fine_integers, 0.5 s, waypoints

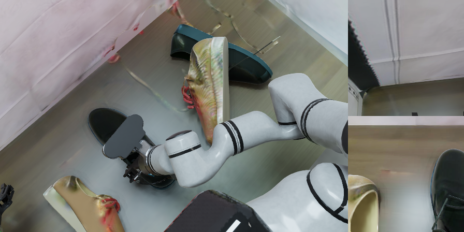R 297 -40 60, 34 16 -93, 10 -99 -14, 9. L 435 217 183, 58 -10 -81, -15 -99 1, 66. Camera 110 19 1024, 20 -21 -96, -73 -68 0
29722,-3983,5975,-29384,-1055,-5290,919,43509,21663,18315,29247,-2226,9548,6560

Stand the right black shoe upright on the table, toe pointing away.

29917,-4059,6154,-29410,-946,-5376,2610,43509,21663,18315,29247,-2226,9548,6560
